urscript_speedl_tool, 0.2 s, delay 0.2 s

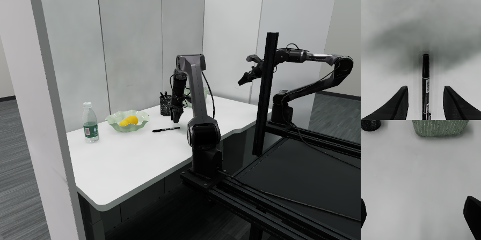R 337 272 1262, -60 65 47, 61 -1 79, 98. L -27 437 1126, -12 99 -3, 32 2 -95, 34. Camera 490, 0 36 93, 100 0 0

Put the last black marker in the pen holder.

speedl(in_tool([0.000, 0.000, 0.000, 0.00, 0.00, 0.00]), a=5) # right
rq_move(1) # right
speedl(in_tool([0.006, 0.004, 0.058, -0.02, 0.00, -0.01]), a=5) # left
rq_move(178) # left
